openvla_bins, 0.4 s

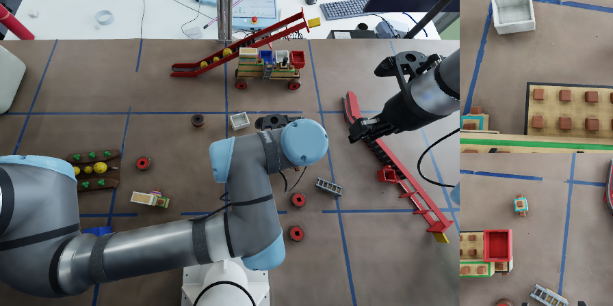R 334 -40 481, -1 31 95, 99 -12 5, 52. L 109 28 618, -4 15 99, 99 -11 6, 78. Camera 699, 1 -32 -95

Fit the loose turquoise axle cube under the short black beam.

128 128 128 128 128 128 149 128 125 134 129 128 127 108
